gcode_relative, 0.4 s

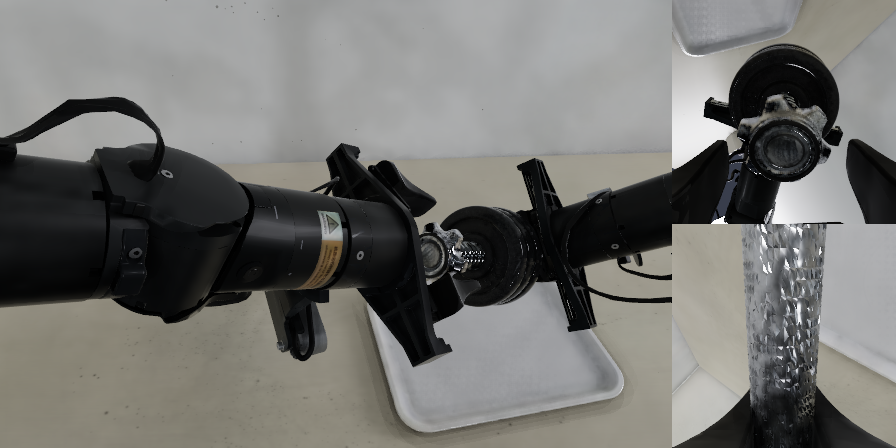R 341 -173 135, 31 67 -67, -83 -16 -54, 21. L 268 -92 229, 47 -72 -51, 88 32 36, 72. Camera 7 -10 487, 75 0 -66, -2 -100 -2

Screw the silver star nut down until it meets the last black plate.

T1 G91 G1 X0.0 Y0.0 Z0.0 A0.0 B0.2 C0.1 S0.0
T2 G91 G1 X-0.1 Y0.1 Z0.2 A-24.9 B76.6 C37.6 S74.3
